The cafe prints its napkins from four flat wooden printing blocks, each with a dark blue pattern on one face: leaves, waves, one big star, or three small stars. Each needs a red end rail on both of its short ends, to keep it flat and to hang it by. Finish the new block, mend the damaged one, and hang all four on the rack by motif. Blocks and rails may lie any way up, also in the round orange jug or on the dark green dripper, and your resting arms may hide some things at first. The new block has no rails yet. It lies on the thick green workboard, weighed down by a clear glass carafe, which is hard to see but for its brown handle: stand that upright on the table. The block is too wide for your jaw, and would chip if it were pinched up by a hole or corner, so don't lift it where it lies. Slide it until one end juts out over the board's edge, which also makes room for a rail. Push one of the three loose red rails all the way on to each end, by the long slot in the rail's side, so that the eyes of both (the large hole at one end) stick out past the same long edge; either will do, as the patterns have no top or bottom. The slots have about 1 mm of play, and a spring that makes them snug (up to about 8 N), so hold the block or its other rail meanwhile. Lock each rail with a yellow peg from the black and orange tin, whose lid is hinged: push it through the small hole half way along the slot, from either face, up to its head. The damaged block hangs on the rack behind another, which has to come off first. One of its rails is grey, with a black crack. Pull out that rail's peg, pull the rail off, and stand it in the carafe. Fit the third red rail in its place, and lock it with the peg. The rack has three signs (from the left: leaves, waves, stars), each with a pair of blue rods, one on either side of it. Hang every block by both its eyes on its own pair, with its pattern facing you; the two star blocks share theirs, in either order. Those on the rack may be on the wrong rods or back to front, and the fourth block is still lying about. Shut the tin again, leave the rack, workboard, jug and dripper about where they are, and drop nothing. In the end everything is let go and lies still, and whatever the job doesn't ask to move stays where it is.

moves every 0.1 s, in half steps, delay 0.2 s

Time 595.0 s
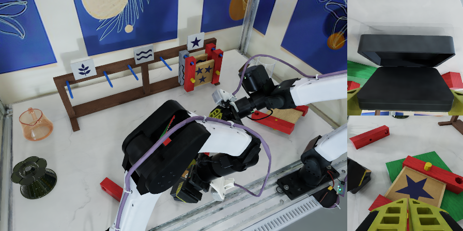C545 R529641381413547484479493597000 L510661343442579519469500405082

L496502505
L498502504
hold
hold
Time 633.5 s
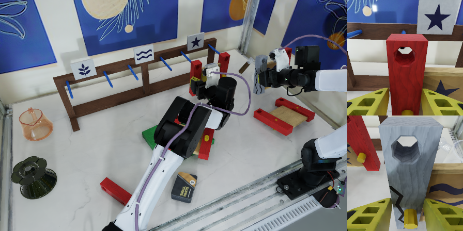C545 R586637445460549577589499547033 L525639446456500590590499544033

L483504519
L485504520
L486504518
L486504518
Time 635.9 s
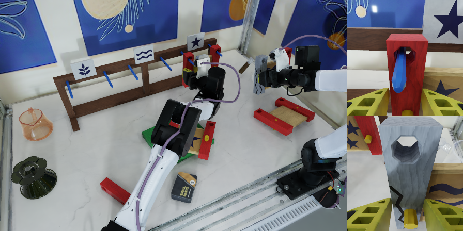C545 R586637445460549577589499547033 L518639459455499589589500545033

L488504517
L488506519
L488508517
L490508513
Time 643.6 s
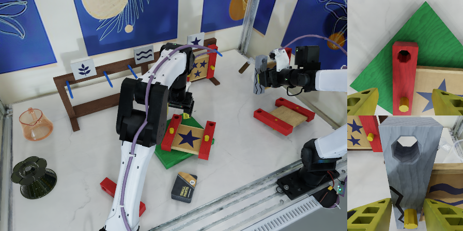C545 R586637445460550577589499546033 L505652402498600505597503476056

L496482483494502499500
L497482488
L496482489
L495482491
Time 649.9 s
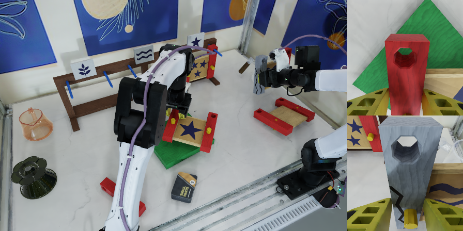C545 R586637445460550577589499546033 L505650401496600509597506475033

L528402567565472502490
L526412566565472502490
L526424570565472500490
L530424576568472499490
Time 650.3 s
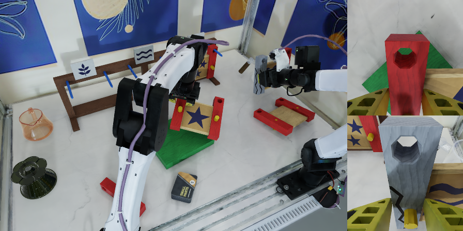C545 R586637445460550577589499546033 L510638405492595531598513483033

L530426581573470497490
L531422583576470496490
L531422583579470495490
L532416586581470494490
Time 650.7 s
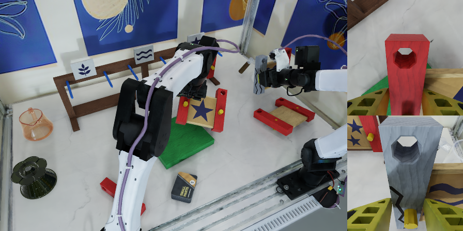C545 R586637445460550577589499546033 L514636411486586549598520493033

L535414585585470491490
L535412585585470489490
L538414589586472488490
L538420589584472487490
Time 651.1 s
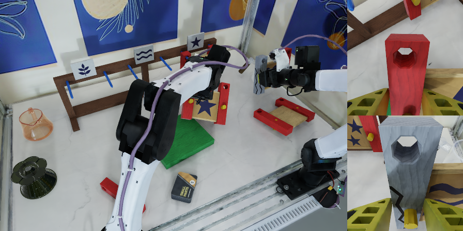C545 R586637445460550577589499546033 L518637417479572566597524504033

L538436589579474489490
L537462586573476493490
L534490576565476496490
L530500566563478497490
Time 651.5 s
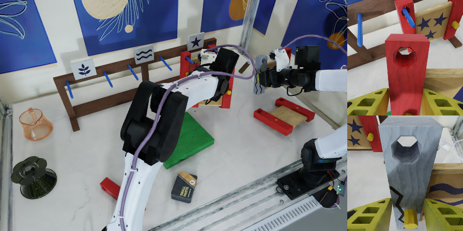C545 R586637445460550577589499546033 L523630427476551583597519517033

L525496552561476494490
L523486543563476491490
L517480531563472486490
L511484520564472484490
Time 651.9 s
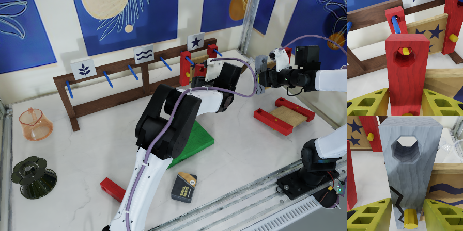C545 R586637445460550577589499546033 L527637434470534589595520524033

L500490515560472483490
L492494514554472482490
L486494511547474481490
L485482513541478481490
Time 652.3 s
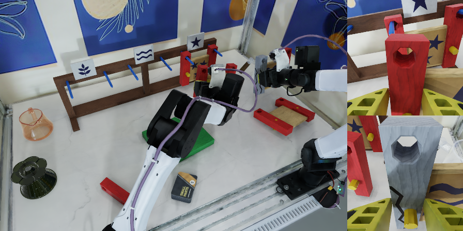C545 R586637445460550577589499546033 L529641438464517592593515534033

L486468516537484479490
L489464519532488481490
L489464521530488481490
L485468524529488480490
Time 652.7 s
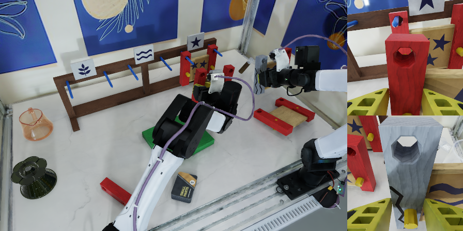C545 R586637445460550577589499546033 L528644439460510591591513539033

L482474525526488481490
L486478518525488483490
L490480513523490482490
L494480508522492484490
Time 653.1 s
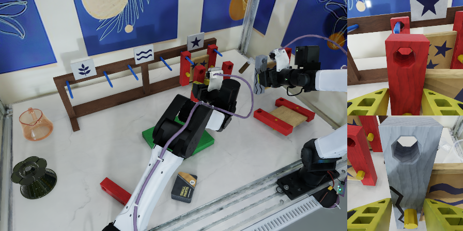C545 R586637445460550577589499546033 L527643442458508591591511541033

L497478507522492484490
L497478507522492484490
L497478507523492482490
L496478505522492484490
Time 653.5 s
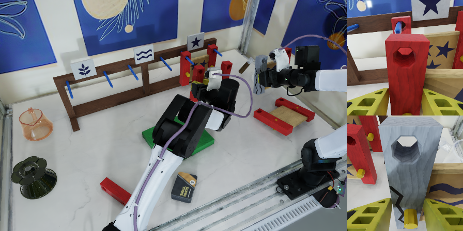C545 R586637445460550577589499546033 L527643442458507590590511541033

L495478502519494486490
L497478501516496488490
L498480499513498490490
L500486500508500492490
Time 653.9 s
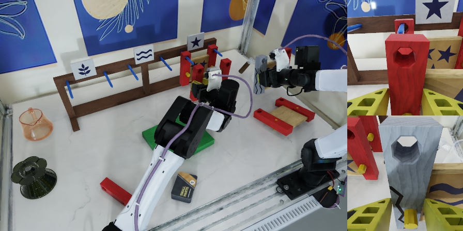C545 R586637445460550577589499546033 L526642443455504589589505545033

L502494501
hold
hold
hold
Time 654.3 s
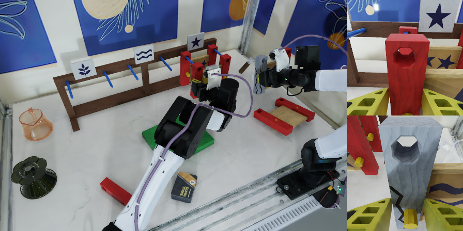C545 R586637445460550577589499546033 L526640443454501589589500546033

hold
hold
L499502506
L495502511498502504490
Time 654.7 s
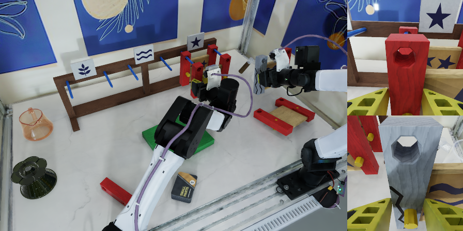C545 R586637445460550577589499546033 L526640443454501589589499546033

L495502511
L492508514
L493512516497502507490
L498516514497502507490
L502516510494504508490
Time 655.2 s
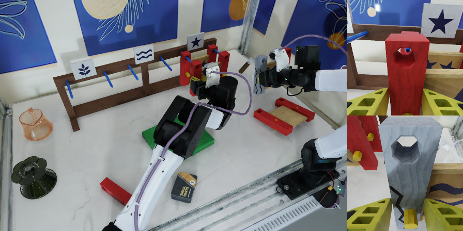C545 R586637445460550577589499546033 L524638444453500588588497547033

L504514506494504508490
L505512504494504508490
L505510504494504508490
L505510504494504508490
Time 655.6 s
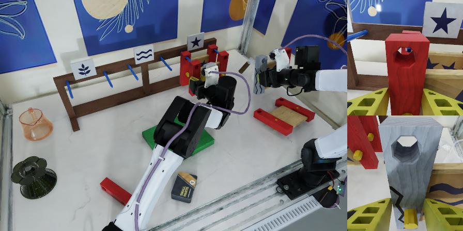C545 R586637445460550577589499546033 L524639445453500588588497547033

L505510504495504507490
L503510503496504505490
L501508503
L502506501
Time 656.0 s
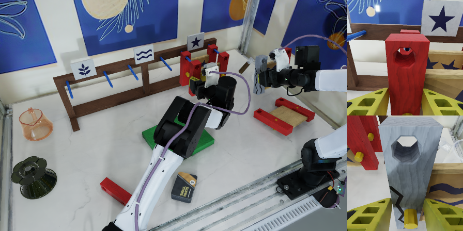C545 R586637445460550577589499546033 L524639445453500589589499547033

L500504500
L500504500
L500504500
hold
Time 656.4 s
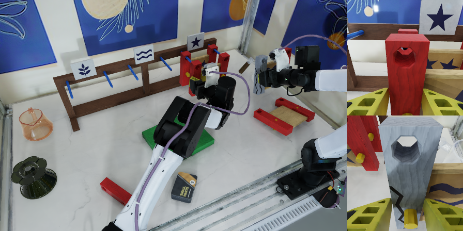C545 R586637445460550577589499546033 L524640446454500589589500546033

hold
hold
hold
hold
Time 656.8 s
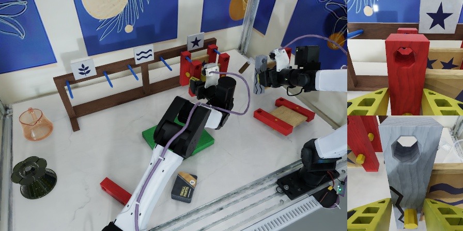C545 R586637445460550577589499546033 L524640446455501589589501545033

L497502503
L497502507
L495502511
L494498515503500499490
L493492516
L492494518
L494494515
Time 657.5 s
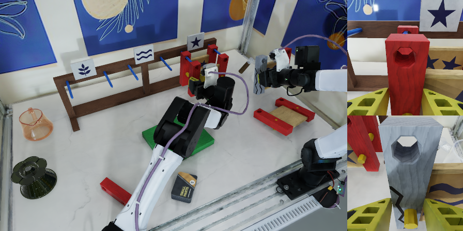C545 R586637445460550577589499546033 L524641447454501589589501546033

L494494515
L495494515
L496494514
L495494515
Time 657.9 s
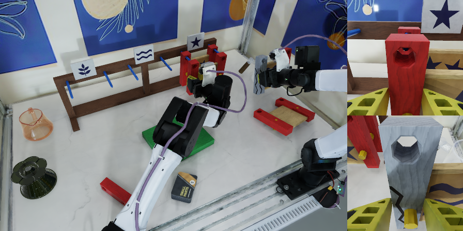C545 R586637445460550577589499546033 L522641449454500589589501546033

L495494515
L495494515
L495496515
L494498515
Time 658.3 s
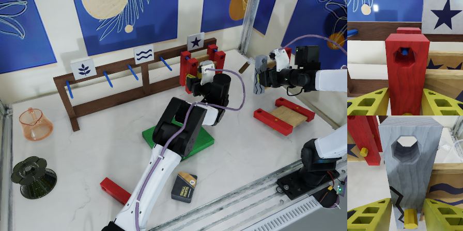C545 R586637445460550577589499546033 L521641452454500589589501546033

L496498514
L498498510
L500498504
hold
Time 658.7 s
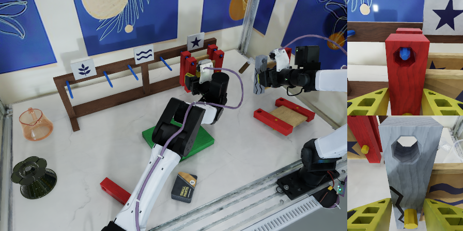C545 R586637445460550577589499546033 L520641454454500589589500546033

hold
hold
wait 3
L502498501501500498520
L500498500501500498520
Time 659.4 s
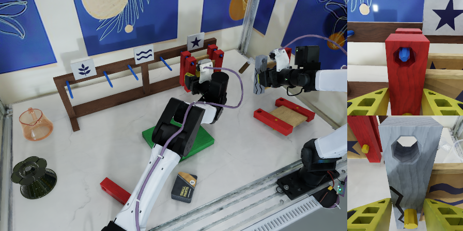C545 R586637445460550577589499546033 L520641454454500589589501546033

L500498500501500498517
L498510499
L499514497
L499514497
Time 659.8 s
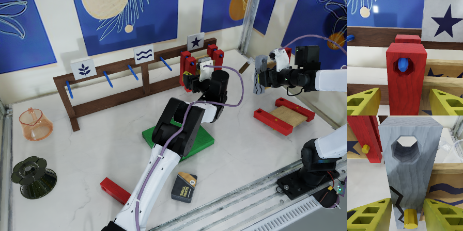C545 R586637445460550577589499546033 L520639454454499589589498546051

L499514497
L499514497
L499514497
L498514499
L498512499
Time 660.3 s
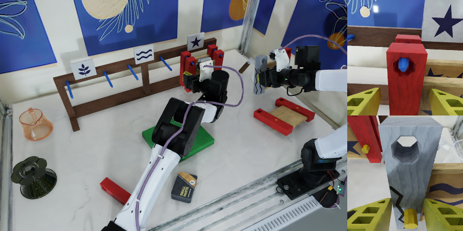C545 R586637445460550577589499546033 L520639454454499589589498546051

L500508500
L500506500
L500506500
L500504500
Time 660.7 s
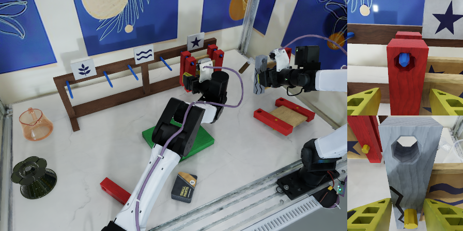C545 R586637445460550577589499546033 L520640454454500589589499546051

hold
hold
hold
hold
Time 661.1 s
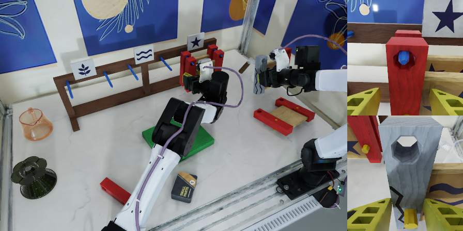C545 R586637445460550577589499546033 L520640454454500589589499546051

L508502486
L515502471
L521498461499500502500
L526474455503500499500
L535448445501500503500
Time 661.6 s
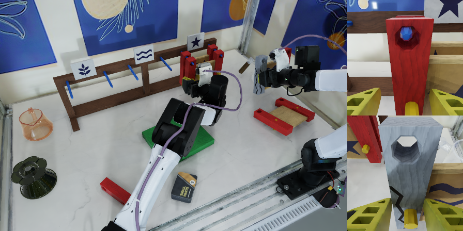C545 R586637445460550577589499546033 L520647453455504589589505545051

L536430437499496508500
L531424435494494515507
L523434433483492523507
L512452433475492533500
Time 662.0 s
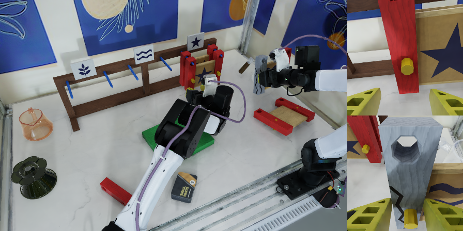C545 R586637445460550577589499546033 L525653445457509590590514541052

L506466433471492537500
L500470430469494541500
L499470428468494543500
L496466424470494544500
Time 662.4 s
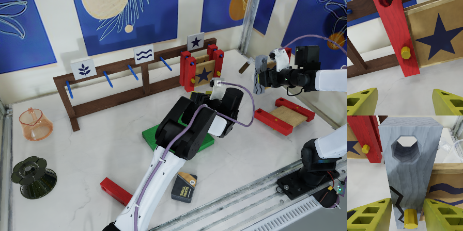C545 R586637445460550577589499546033 L528653435456516589587532537057

L494460423472494544500
L499456423472498540500
L502452425472500538500
L518440440479502519500
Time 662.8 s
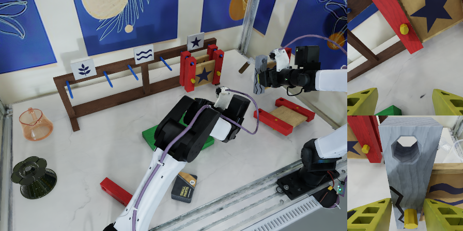C545 R586637445460550577589499546033 L529656425454523586579555527057

L531434455486502503500
R486476492501496498490 L543428471492500479500
R470452485500494496490 L555418485498500460500
R456440472504482486490 L555412485499496447500
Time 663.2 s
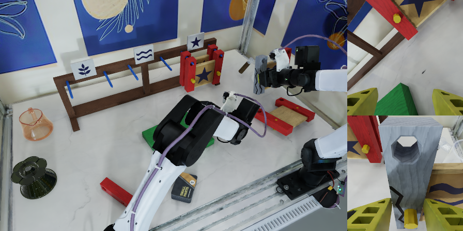C545 R586638445460550577589499546033 L532655416455531583573566515057

R445430461510472478490 L550414480498494445500
R452452455513464471490 L528416482492492444500
R460482452509462465490 L507420484489490445500
R468504453507462464490 L467424494484486452500
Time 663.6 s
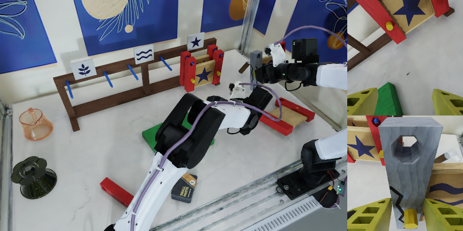C545 R579630442455550574584494554033 L541649416462544581586549514057

R469508456506460466490 L438424508481486454500
R474496465510466472490 L430428515486486463500
R474488469511468474490 L423430516488488468500
R472482470512468477490 L431432513491494472500
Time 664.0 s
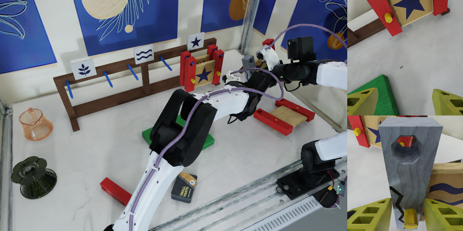C545 R574632436452557567571481568033 L537645416469560573594530514057

R470482469512466477490 L430430515492496474500
R478482475512474483490 L452430510498498480500
R479484473510474482490 L443430510498498480500
R478486471510472482490 L440428508498500480500
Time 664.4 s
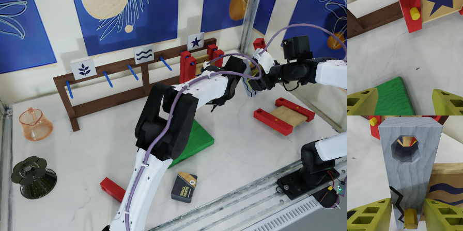C545 R570633432449560561559472576033 L524643419473571565596520518057

R474486469511468479490 L431424509497502477500
R481484474510474482490 L440426507501502483500
R481486474510474482490 L441426500501504483500
R480490471508474482490 L441430494499506482500
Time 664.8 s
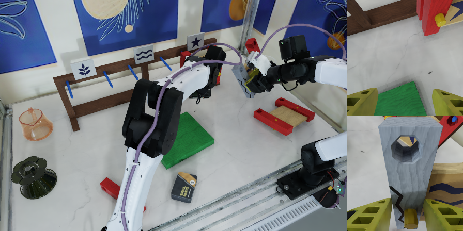C545 R567633429447563557547466582033 L513641422478577560597511521057

R474492469509470480490 L434432491495506481500
R481492474507476484490 L445438491499506487500
R483494475508476482490 L440438487500506485500
R483496473507476479490 L444432484502508481500
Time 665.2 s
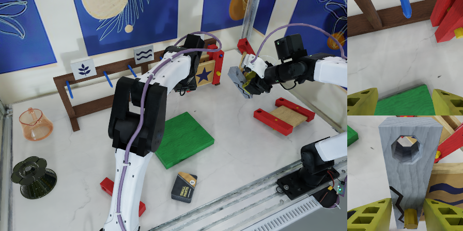C545 R564633425445565552534460585033 L502636423485581557597502524057

R478498471506472476490 L435426480501508478500
R484498476504476482490 L448432484505506485500
R486502477504476480490 L448432479505506485500
R485510474503476477490 L453430473506510481500
